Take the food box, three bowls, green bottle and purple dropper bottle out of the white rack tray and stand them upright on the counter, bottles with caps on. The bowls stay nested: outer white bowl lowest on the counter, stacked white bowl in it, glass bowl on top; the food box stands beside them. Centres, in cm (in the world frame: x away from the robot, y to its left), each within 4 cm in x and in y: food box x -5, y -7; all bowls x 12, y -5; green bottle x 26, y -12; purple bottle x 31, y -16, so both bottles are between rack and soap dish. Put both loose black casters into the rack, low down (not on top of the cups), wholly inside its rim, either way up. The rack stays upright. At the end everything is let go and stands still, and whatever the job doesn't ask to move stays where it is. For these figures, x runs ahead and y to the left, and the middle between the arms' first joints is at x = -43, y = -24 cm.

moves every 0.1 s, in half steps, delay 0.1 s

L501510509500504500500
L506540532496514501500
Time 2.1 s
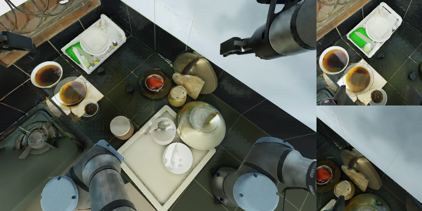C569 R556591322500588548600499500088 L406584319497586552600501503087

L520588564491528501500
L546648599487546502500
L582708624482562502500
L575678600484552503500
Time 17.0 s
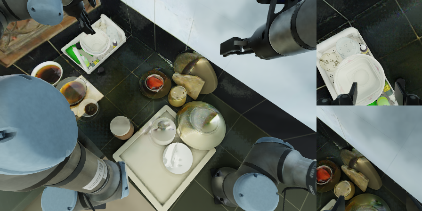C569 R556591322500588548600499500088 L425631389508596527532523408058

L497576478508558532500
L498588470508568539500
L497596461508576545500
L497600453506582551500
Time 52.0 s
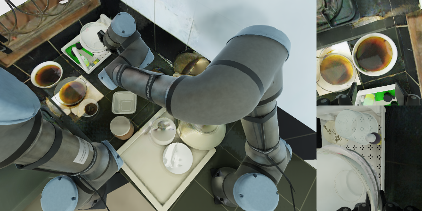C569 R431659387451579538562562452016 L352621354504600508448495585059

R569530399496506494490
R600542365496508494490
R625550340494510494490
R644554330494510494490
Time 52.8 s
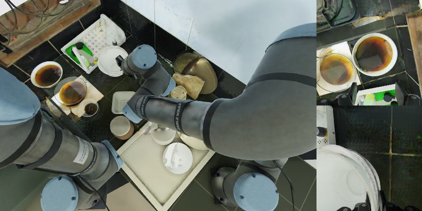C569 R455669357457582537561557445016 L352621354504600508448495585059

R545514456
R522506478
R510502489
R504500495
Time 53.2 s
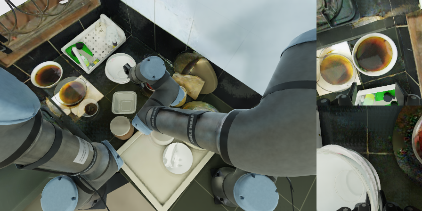C569 R462671350459583538561556444016 L352621354504600508448495585059

hold
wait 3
R499512502498500499490
R500524500495500496490
R500534500493500495490
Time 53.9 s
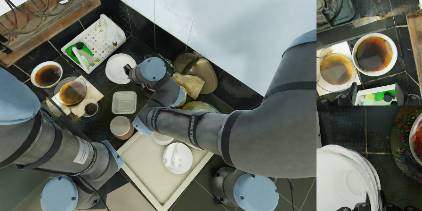C569 R463671349459583538561556444016 L352621354504600508448495585059

R500534500489500490490
R502530501486500487490
R502524501483500481490
R502520501481500481490
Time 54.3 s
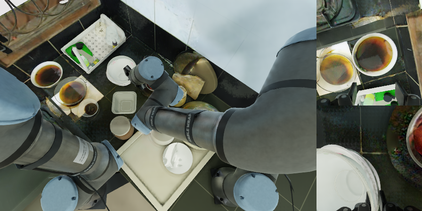C569 R462675349462586535563552442016 L352621354504600508448495585059

R502518501483500481490
R503516499486500485490
R504514499489500488527
R504512499493500491527
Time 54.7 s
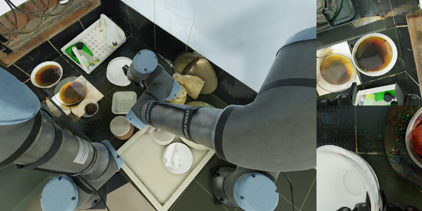C569 R462676349468590530566544439016 L352621354504600508448495585059

R504510499496500494527
R504510499499500497527
R514476490498500499522
R524444481500500500506
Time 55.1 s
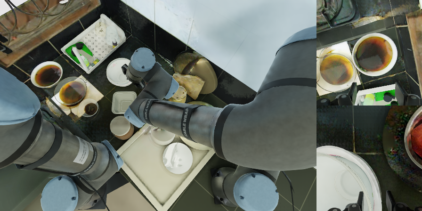C569 R462676349470591528567541438039 L352621354504600508448495585059

R533414471
R540394465
R532398500508488494500
R525406536516478491500
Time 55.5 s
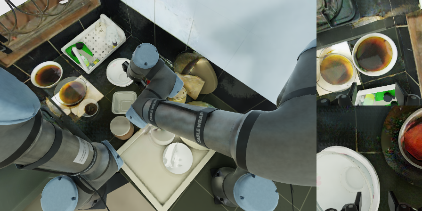C569 R465667347470591528567541438043 L352621354504600508448495585059

R517416572524468487500
R510422599529462485500
R508424611531460483500
R506428616534458482500
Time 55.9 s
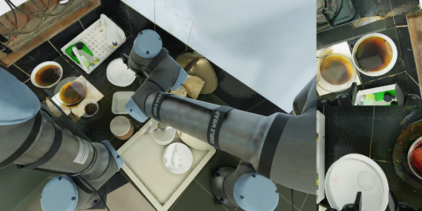C569 R467656353470590533575543450043 L352621354504600508448495585059

R505430618534456482500
R505430620534456482500
R505430620534456482500
R504432622534456482500
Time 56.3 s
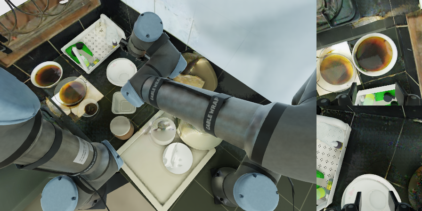C569 R468648366469587539584544468043 L352621354504600508448495585059

R506438610531460483500
R506446599528464486500
R505458578523472489500
R504470561516478491500
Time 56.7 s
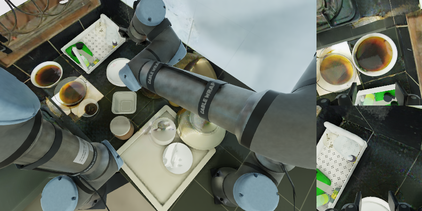C569 R468639379468583546591541490043 L352621354504600508448495585059

R503482539511486493500
R502492524506492496500
R502498513
R502502507
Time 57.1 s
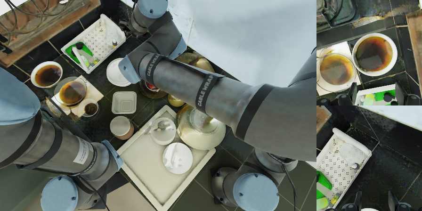C569 R468635386466581548592538500043 L352621354504600508448495585059

R501504504
R501506503
R501506503
R501506503
R502504501
R502504501
R500504500
R500504500
R500504500
R500504500
R500504500
R500504500
R500504500
hold
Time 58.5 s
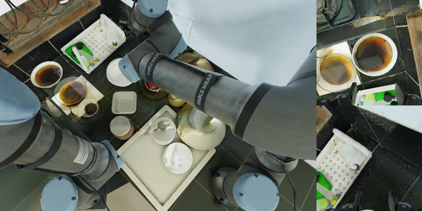C569 R468635387466581549593538501043 L352621354504600508448495585059

hold
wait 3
R494506506503496499500
R473522522510486497500
R442546545520472492500
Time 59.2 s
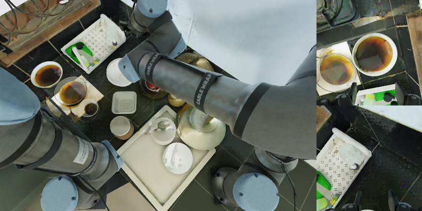C569 R468636387466581548593537502043 L352621354504600508448495585059

R410576570532456488500
R385606587542444483500
R370632594550434479500
R367648591555432477500
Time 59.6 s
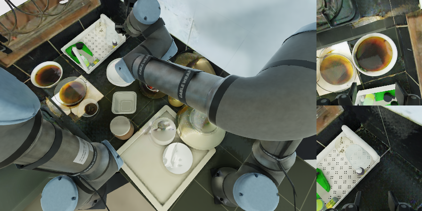C569 R459644395462577552593532520043 L352621354504600508448495585059

R377652580555434477500
R397640566550444477500
R423612545540456482500
R450574527527472488500
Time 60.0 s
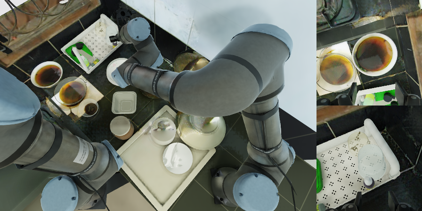C569 R445659404455570556586518547043 L352621354504600508448495585059

R471544515515484493500
R485522507508492496500
R490510503504496499500
R494504500
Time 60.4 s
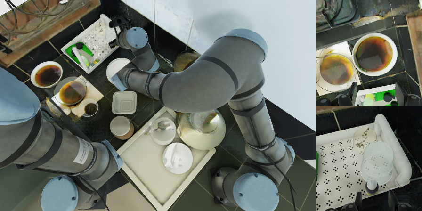C569 R440668408452566558581508558043 L352621354504600508448495585059

R496502499
R496500499
hold
hold
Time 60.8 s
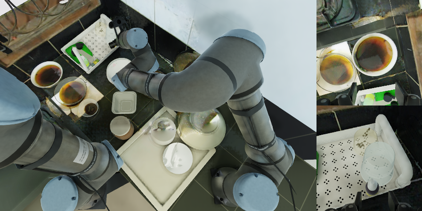C569 R440668408452565558580507559043 L352621354504600508448495585059

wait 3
R492508506
R487516512
R483522519
R479526524
R477530528
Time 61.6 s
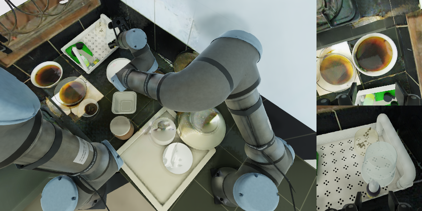C569 R438670409451565558580507559043 L352621354504600508448495585059

R477532530
R477532530
R479532531
R483526526
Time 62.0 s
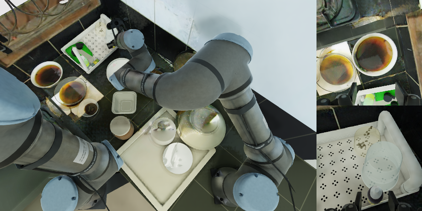C569 R435674412451565558580507559043 L352621354504600508448495585059

R486520521
R493514514501500498460
R497510509499500497460
R499506508499500497460
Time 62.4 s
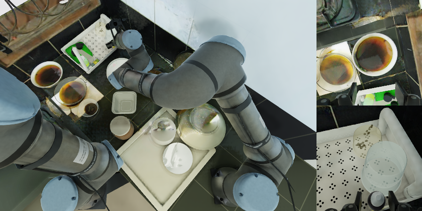C569 R433676415451565558580507559043 L352621354504600508448495585059

R500504506
R502502505500500500468
R503502503500500500476
R507474498500500500476
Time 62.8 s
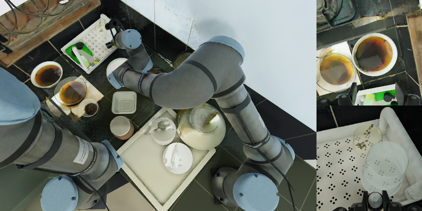C569 R432677415451566558580507560024 L352621354504600508448495585059

R511448493500500500476
R514420490
R515400486
R497398478496514499490
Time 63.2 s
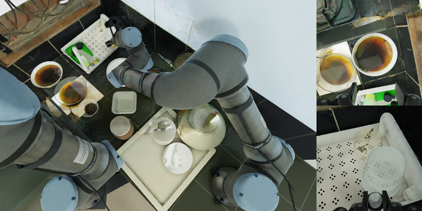C569 R433672414451566558580507560024 L352621354504600508448495585059

R480402467494526498490
R461406459491538497490
R450408455491546497490
R442408452491550497490
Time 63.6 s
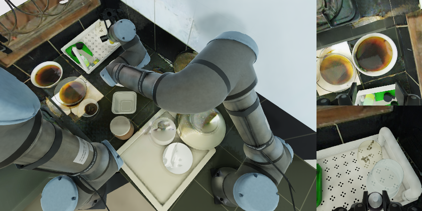C569 R431661411457567560585507552024 L352621354504600508448495585059

R441408452489550496490
R446416454491546497490
R451424458491542497490
R462438468494534498490
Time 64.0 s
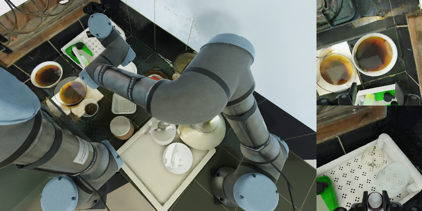C569 R425652406469571564593508536024 L352621354504600508448495585059

R471450475494526498490
R483466483498518499490
R491476490498510499490
R495484496
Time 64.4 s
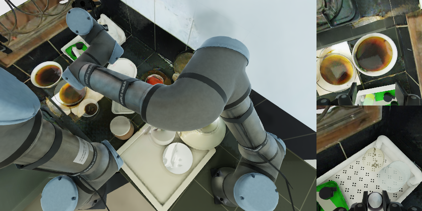C569 R420646402479573565597507522024 L352621354504600508448495585059

R498488499
R500490500
R500492500
R502494501
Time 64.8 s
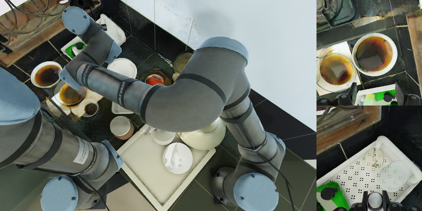C569 R419645401480573565597507521024 L352621354504600508448495585059

R502494501
R502494501
R502494501
R502494501
R502494501
R502496501
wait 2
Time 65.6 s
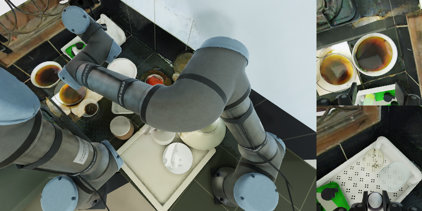C569 R419644401481573565598507521024 L352621354504600508448495585059

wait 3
R515512505498506499490
R558538516494518498490
R619576529486538497490
R688612538480558495490
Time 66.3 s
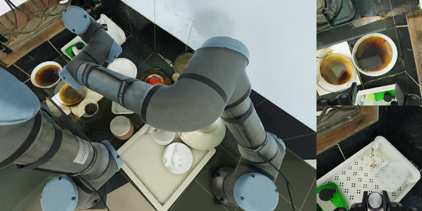C569 R422645402482574565598507518024 L352621354504600508448495585059

R746638541477576494490
R705614531483564494490
R727618522484570492490
R731614511486572491490
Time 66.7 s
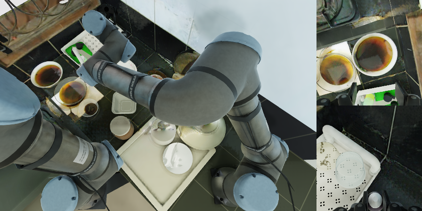C569 R443658406498579562600506495024 L352621354504600508448495585059

R730606504488570492490
R693586499492558493490
R637558497496540494490
R582534497497524497490
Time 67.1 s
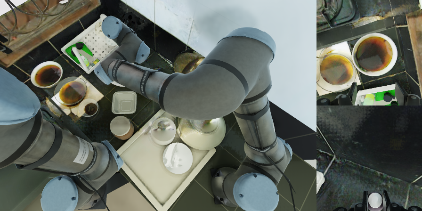C569 R472672408520582554593501464024 L352621354504600508448495585059

R543518498499512497490
R522508499501506498490
R511504500
R506502500
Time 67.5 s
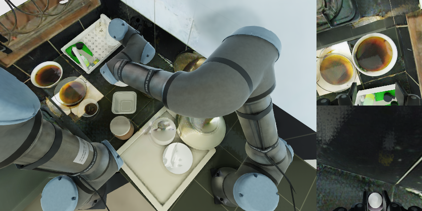C569 R479675407524582552590500457024 L352621354504600508448495585059

hold
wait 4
R498508499
R498516499
R498520499
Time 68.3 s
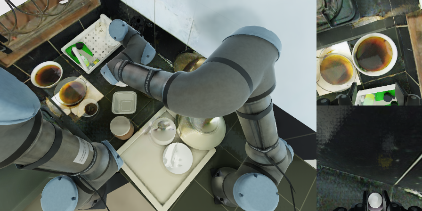C569 R480675408525582552590500457024 L352621354504600508448495585059

R500522500
R500520500
R500516500
R501512498498500499518
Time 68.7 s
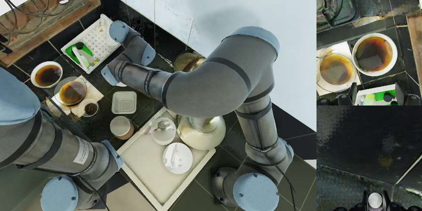C569 R480677408525581552590500457024 L352621354504600508448495585059

R501510498498500499518
R501508498498500499518
R501504498498500499518
R494482485498500499516
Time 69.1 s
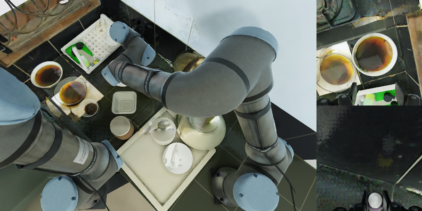C569 R480678408525582552590500457033 L352621354504600508448495585059

R486460474
R480440461
R474424453
R502410433492500504500
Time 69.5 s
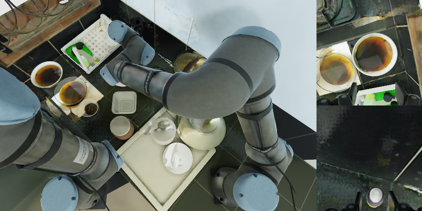C569 R479676406525582551590499457042 L352621354504600508448495585059

R530400415487500508500
R556392401479500512500
R574388390474500514500
R584386387472500514500
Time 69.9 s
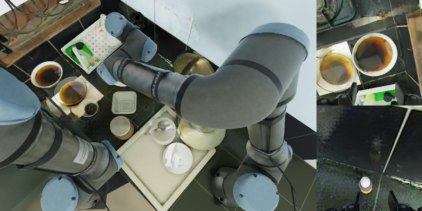C569 R481664396523585547590500457042 L352621354504600508448495585059

R566412413477500511500
R569412412477500511500
R572410409477500511500
R580400399475500512500
